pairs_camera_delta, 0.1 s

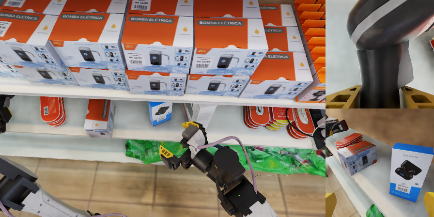R 35 88 628, -72 -52 47, 69 -63 35, 94. L -607 13 782, 2 -39 92, 97 -20 -11, 34. Camera 756, 0 -47 -88

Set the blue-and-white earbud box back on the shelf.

R: position x=+6 y=+4 z=+5 rotation rx=+0.0 ry=+1.0 rz=+0.0 grip=+1 | L: position x=-1 y=-12 z=+20 rotation rx=-2.8 ry=-0.8 rz=+0.8 grip=-34
